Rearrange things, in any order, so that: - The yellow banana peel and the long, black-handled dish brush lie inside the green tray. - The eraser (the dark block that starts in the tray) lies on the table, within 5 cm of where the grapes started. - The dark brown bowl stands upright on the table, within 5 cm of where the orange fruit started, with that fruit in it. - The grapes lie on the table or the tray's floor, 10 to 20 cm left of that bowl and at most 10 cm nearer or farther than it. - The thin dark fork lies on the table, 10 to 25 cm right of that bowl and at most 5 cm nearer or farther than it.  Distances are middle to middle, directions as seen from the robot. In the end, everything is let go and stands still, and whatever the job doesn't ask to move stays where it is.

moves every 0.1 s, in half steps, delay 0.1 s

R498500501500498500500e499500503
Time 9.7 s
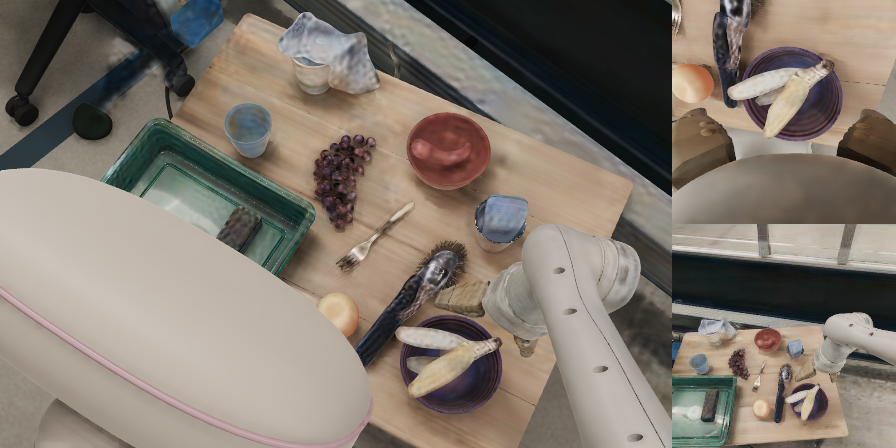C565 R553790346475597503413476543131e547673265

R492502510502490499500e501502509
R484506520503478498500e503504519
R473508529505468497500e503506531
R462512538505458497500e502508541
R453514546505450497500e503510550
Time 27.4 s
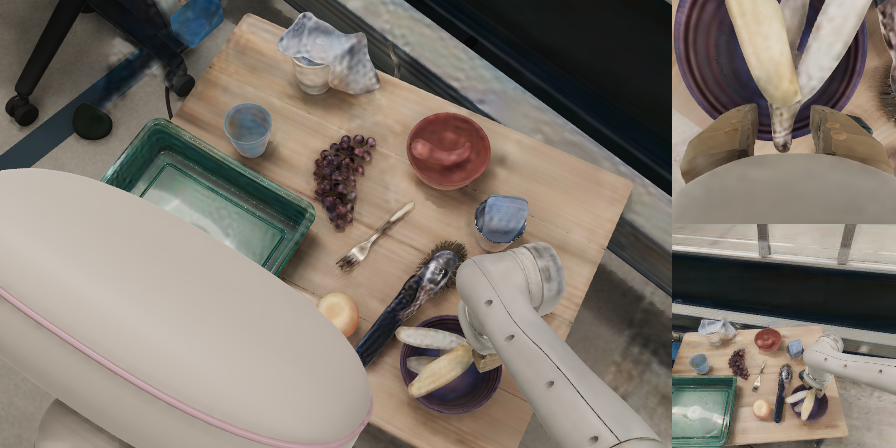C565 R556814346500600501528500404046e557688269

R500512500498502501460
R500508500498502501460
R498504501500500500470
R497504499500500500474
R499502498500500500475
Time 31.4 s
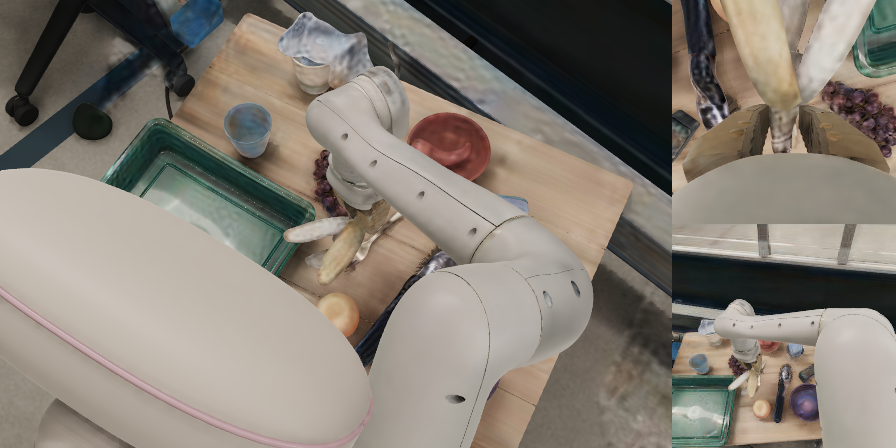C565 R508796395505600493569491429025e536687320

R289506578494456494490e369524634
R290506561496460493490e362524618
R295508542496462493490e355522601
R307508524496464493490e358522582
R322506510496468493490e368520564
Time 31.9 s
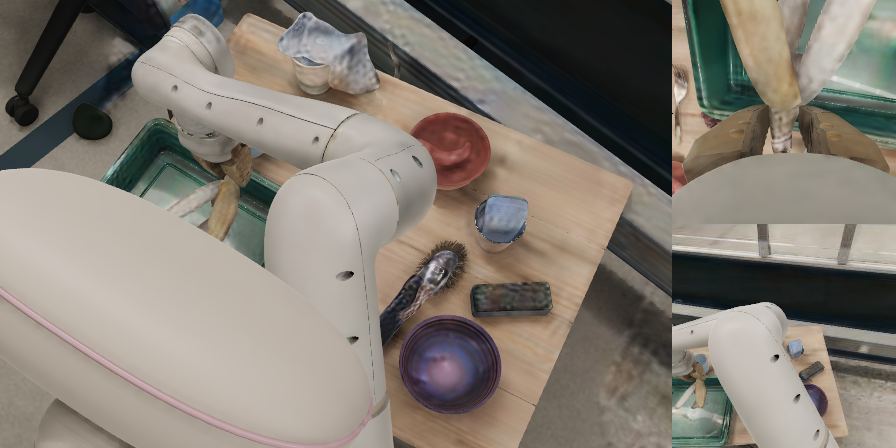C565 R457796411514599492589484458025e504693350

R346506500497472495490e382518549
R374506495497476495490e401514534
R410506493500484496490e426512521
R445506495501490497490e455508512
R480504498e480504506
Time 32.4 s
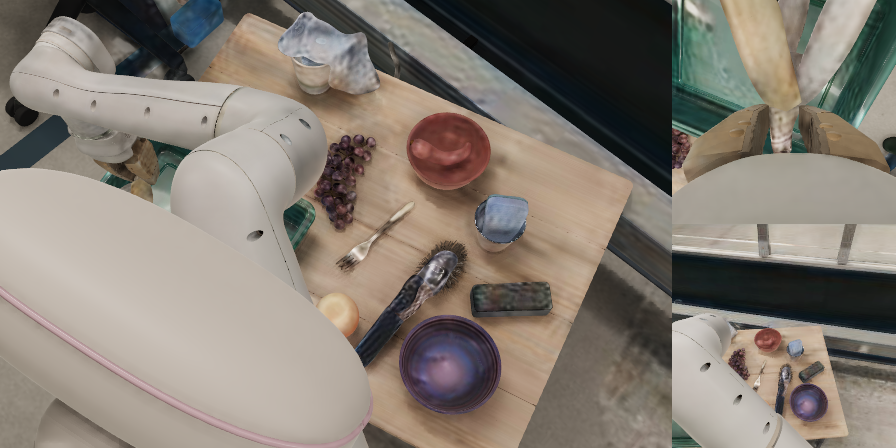C565 R425796411519598494595480477025e480696360

R496504500
R500504500
R500504500
R500504500
R500504500
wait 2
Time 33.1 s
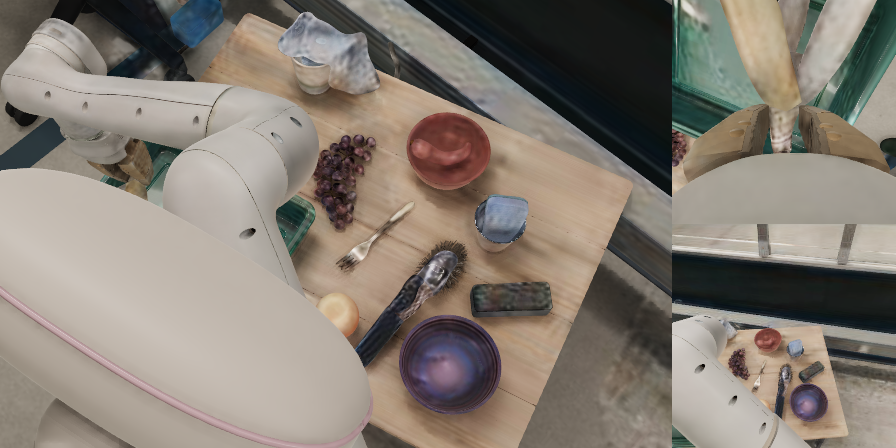C565 R423797411520598494595479478025e478696360

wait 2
R500512500
R500524500
R502530499
R503530498e481492500
R503530498e478488499
R503524501
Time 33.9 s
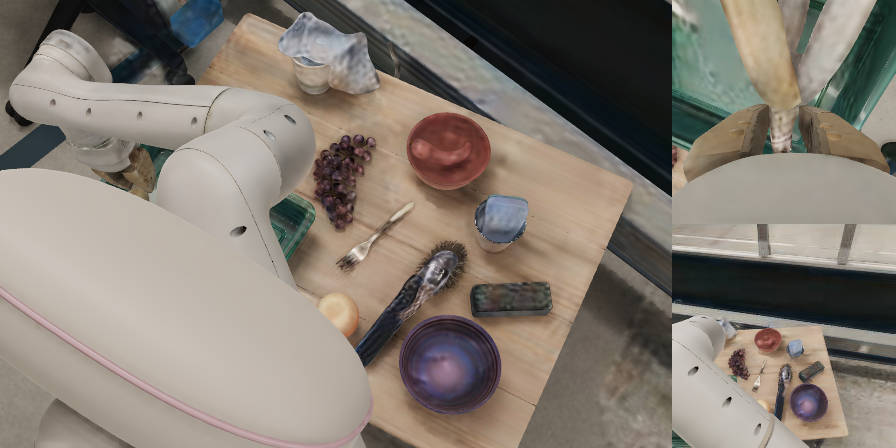C565 R423804411519598493595480478025e476697361

R500524500
R502530499
R501532497
R501530497e483502503
R502530499e482500505
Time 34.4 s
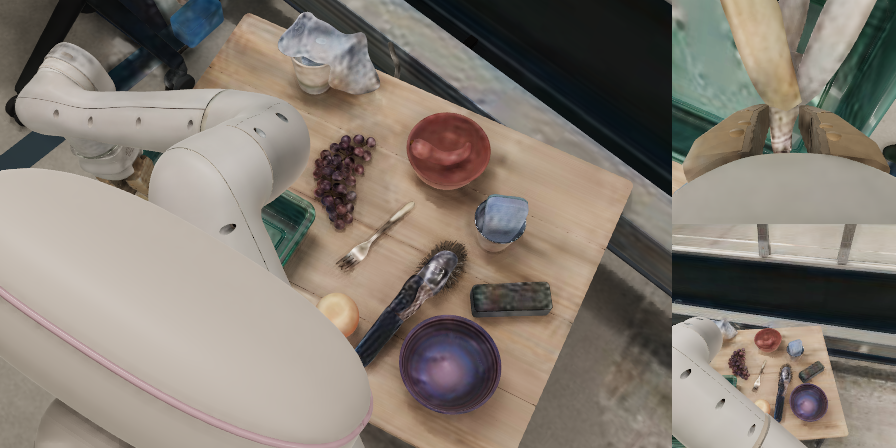C565 R423810411519598494595480478025e474699362

R503528501
R502524499
R501518497
R501512497
R502510499
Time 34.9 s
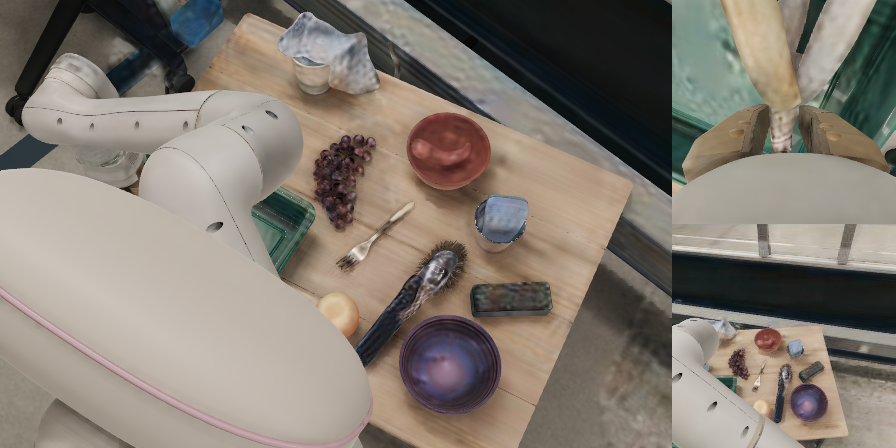C565 R423816411520598494595479478025e472700363

R502506499500502500525
R502502499500502500525
R502500499500500500519
hold
hold
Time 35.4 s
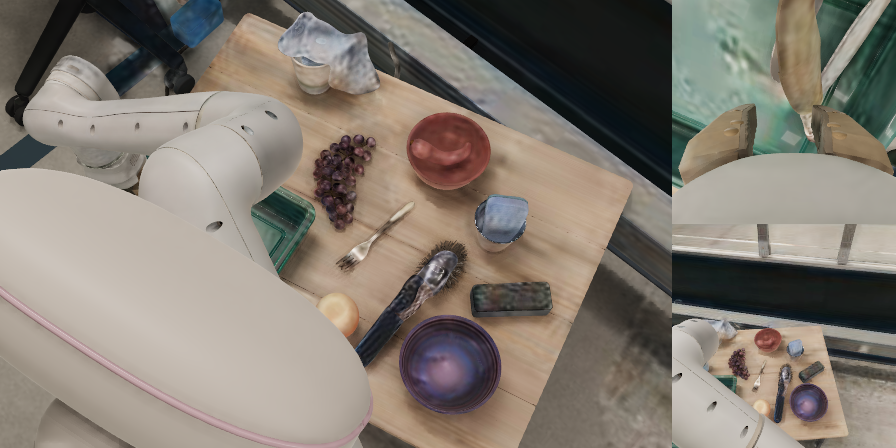C565 R423817411520598494595479478049e471700364

hold
hold
R500494500
R500488500
R500478500
R500474500
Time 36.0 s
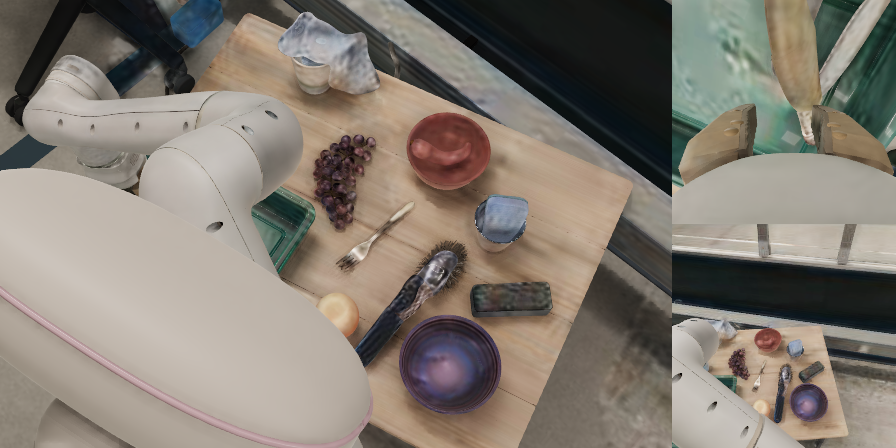C565 R423816411520598494595479478049e472700363

R498472501
R498472501
R498470501
R498470501e494478490
R499470503e493478488
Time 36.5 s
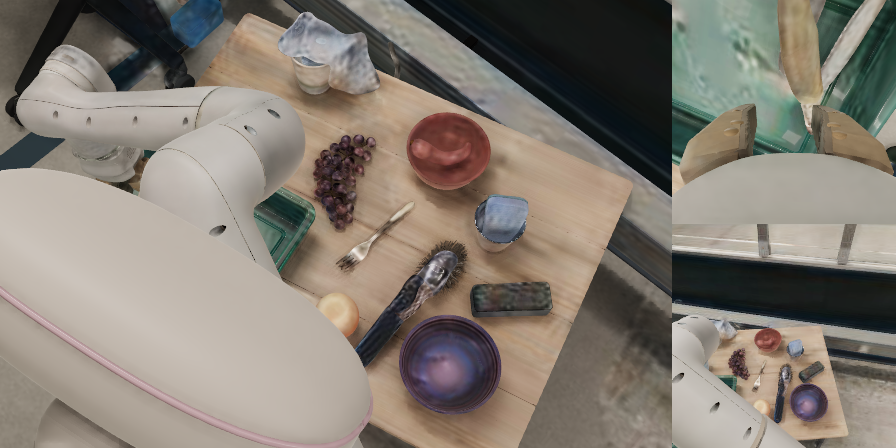C565 R424810410520598493595479478049e472697362

R498470504
R498472501500500500540
R498472501500500500540
R497482502500500500536
R497492502500500500517
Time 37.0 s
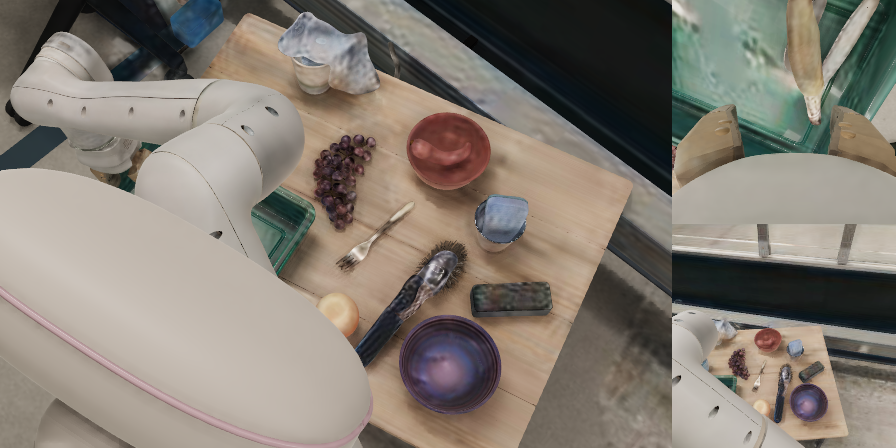C565 R424803411520598493595479478089e472693360

R497496499500498500506
hold
hold
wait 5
R510502505e510504501
R538504519500500504500e536510501
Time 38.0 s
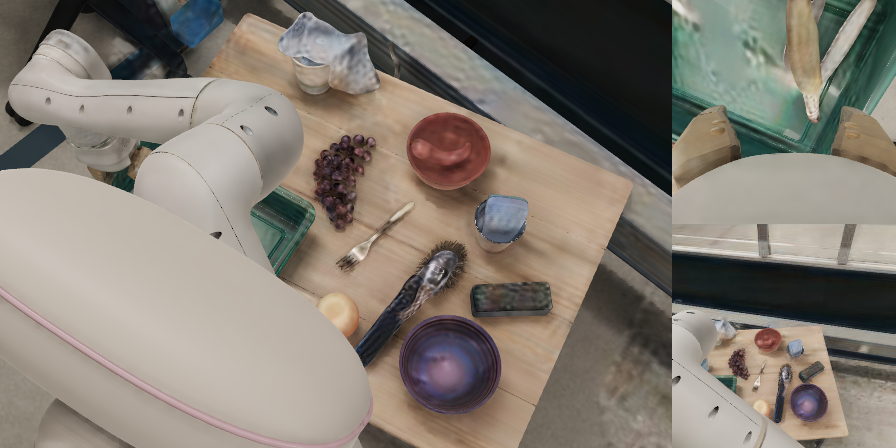C565 R424803411520598494595479478100e474693359

R577508536498500508500e572522502
R619512550499502510500e605532498
R650514554501504513500e628540490
R674514551502506515500e643544476
R690512543502508515500e649548463
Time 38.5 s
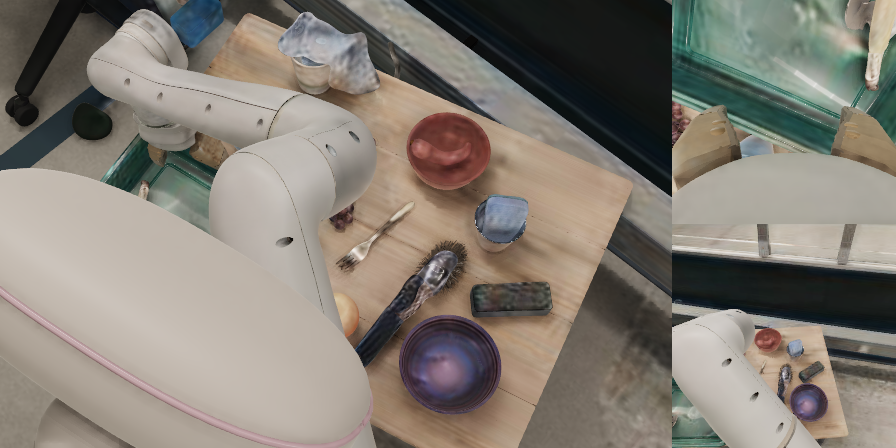C565 R449804422512599495597487481100e495699357

R695510531504510514500e644548452
R689508518506512513500e633544445
R669508505505510511500e613540443
R633506497504508507500e583532452
R581506497503506505500e549520469
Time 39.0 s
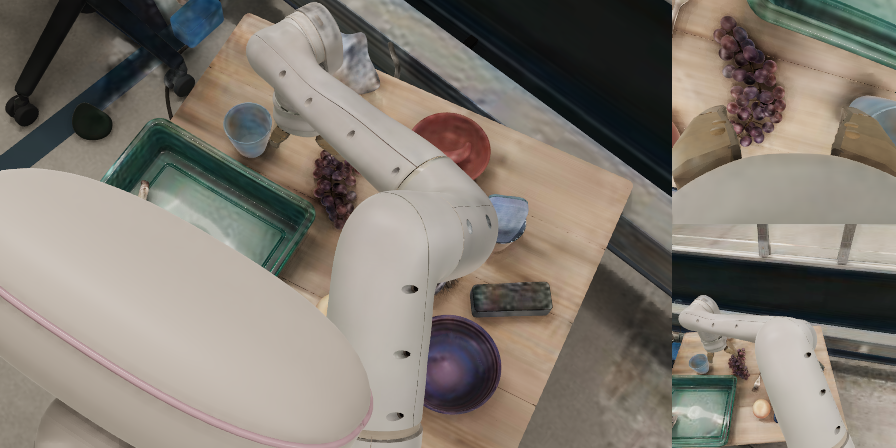C565 R494805428502600499597498476100e526708346

R531504497e520510487
R507504500
R500504500
R503504501
R503504501
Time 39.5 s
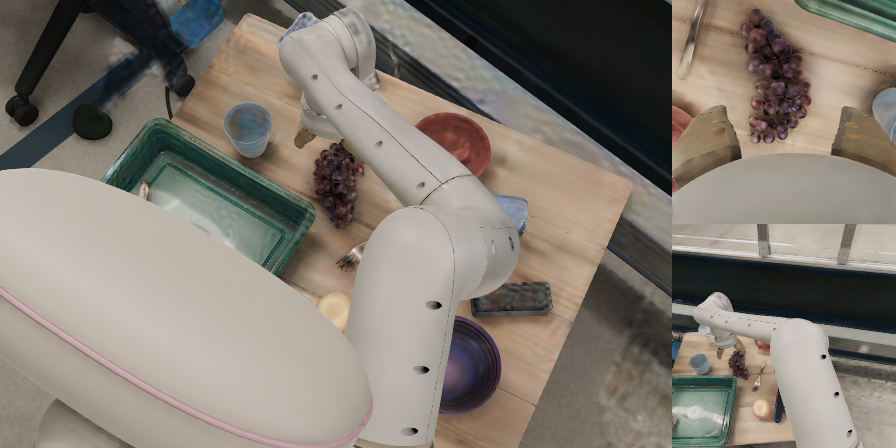C565 R501805427500600500597500474100e532711342

R503504501
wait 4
R500512500
R500524500
R499530498
R500530496e494498509
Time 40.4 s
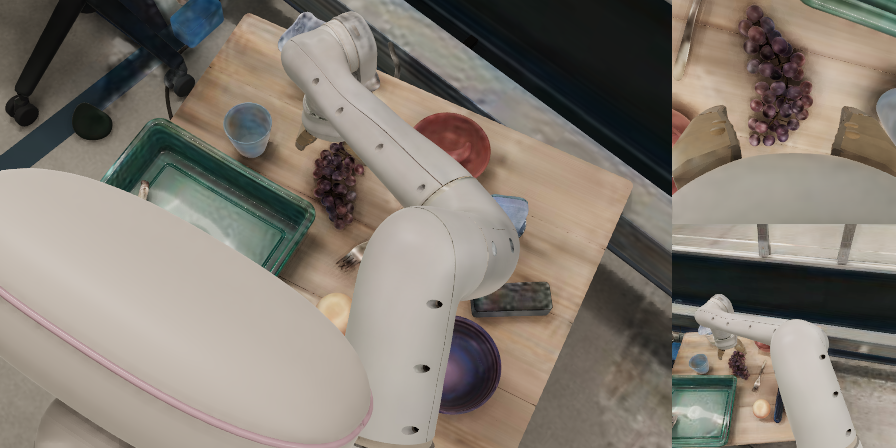C565 R501808428500600501597500474100e532712343

R500530496e491496508
R501526497
R497526499
R498530497
R496532498
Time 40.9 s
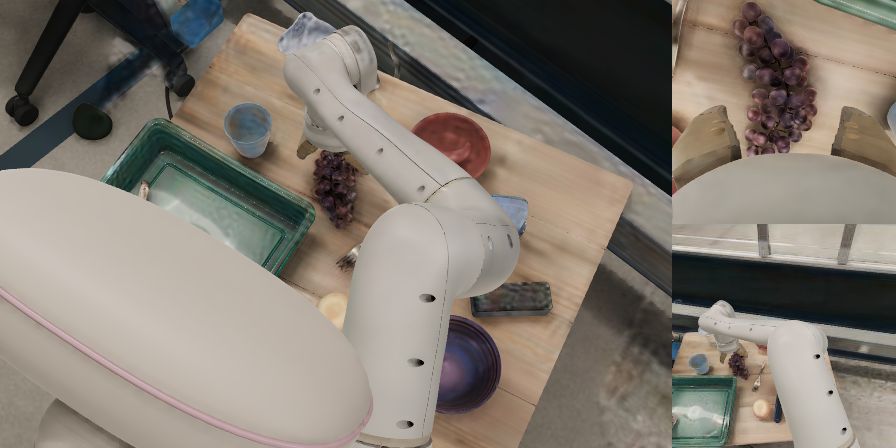C565 R501815428500600501596500474100e532713344

R496530498
R498530497
R499530498e492504510
R499532498e490506511
R498530497
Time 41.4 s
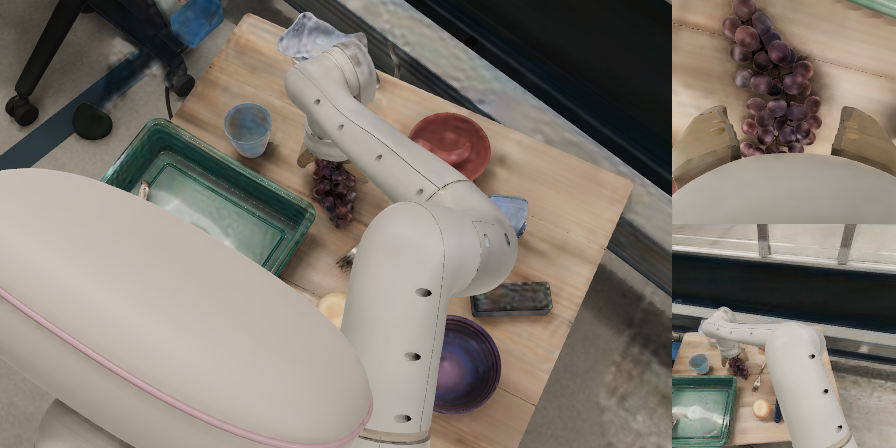C565 R501823428499600501596501474100e531716346

R498524497497498499500
R498518497
R497510499500500500460
R497504499500500500460
R499502498499500498460
